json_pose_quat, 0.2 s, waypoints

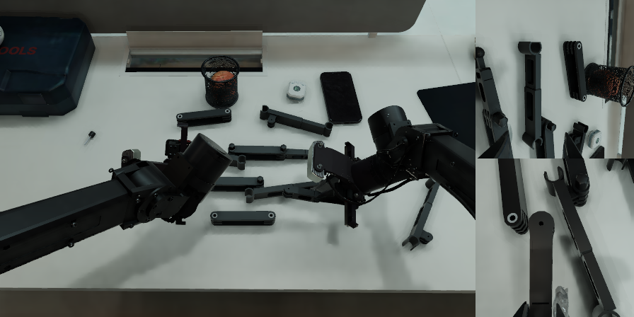R 331 -141 74, 0 65 -76, 99 -12 -10, 14. L 352 114 139, 70 16 -69, 71 -6 70, 36. Camera 11 -12 724, 52 4 -85, 6 -100 -1
{"right": {"position": [0.331, -0.141, 0.074], "rotation": [0.261, -0.713, -0.611, -0.224], "gripper": 0.014}, "left": {"position": [0.352, 0.114, 0.139], "rotation": [0.211, 0.650, 0.651, 0.330], "gripper": 0.036}}

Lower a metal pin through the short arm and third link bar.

{"right": {"position": [0.309, -0.150, 0.047], "rotation": [0.223, -0.655, -0.689, -0.213], "gripper": 0.000}, "left": {"position": [0.317, 0.182, 0.124], "rotation": [0.177, 0.578, 0.752, 0.262], "gripper": 0.031}}
